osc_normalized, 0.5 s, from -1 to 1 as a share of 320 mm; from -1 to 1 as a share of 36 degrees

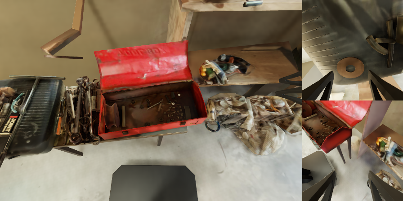R 459 -369 1041, 44 63 -64, 83 -56 0, 56. L 294 726 949, -5 1 -100, -14 -99 0, 60. Base. Camera 217 24 1367, 50 0 -87, 1 -100 0

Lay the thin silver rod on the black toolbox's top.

[0.000, 0.000, 0.000, 0.000, 0.000, 0.000, -0.11, 0.026, -0.207, 0.202, 0.030, -0.033, -0.133, -0.02, 0.000, 0.000, 0.002]
